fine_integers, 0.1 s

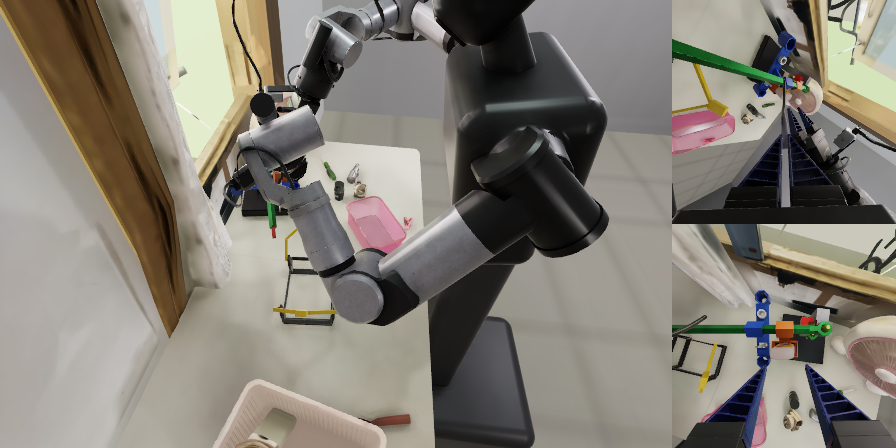R 443 -214 249, 46 15 -87, 33 -95 1, 57. L 409 -59 324, 22 -73 -64, 63 -40 67, 10. Camera 215 637 828, 8 -70 -71, -99 -12 1
44257,-21396,24921,-29283,-4938,-7589,5749,40889,-5914,32435,20904,8854,-1132,982

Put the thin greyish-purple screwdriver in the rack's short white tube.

44247,-21387,24916,-29288,-4932,-7596,5826,43965,-7451,33233,20145,10336,-2115,0
